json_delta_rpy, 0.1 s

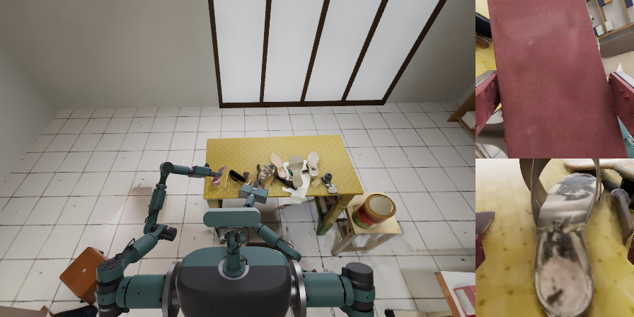R 605 -126 54, 85 -28 -44, -32 -95 0, 86. L 583 106 192, 15 -88 -45, -43 -47 77, 59. Camera -114 -27 1198, 63 1 -78, 0 -100 -2

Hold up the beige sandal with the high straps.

{"right": {"grip": 0.98}, "left": {"grip": 0.23}}
